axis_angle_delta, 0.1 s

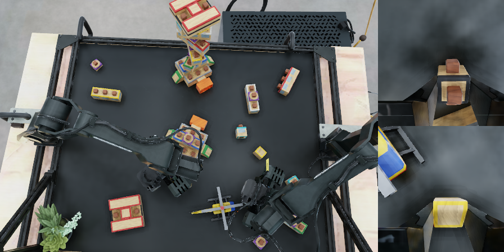R -163 -205 16, 14 31 -94, 92 -39 1, 31. L -94 63 24, 0 0 -100, 77 63 0, 31. Camera -223 -13 959, 28 2 -96, 5 -100 0

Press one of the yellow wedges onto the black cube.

right position: 0.0 0.0 0.0; rotation: 0.47 0.49 0.73 0.1; gripper: 0.0
left position: 0.0 0.0 0.4; rotation: 0.89 -0.21 0.41 0.2; gripper: 0.0
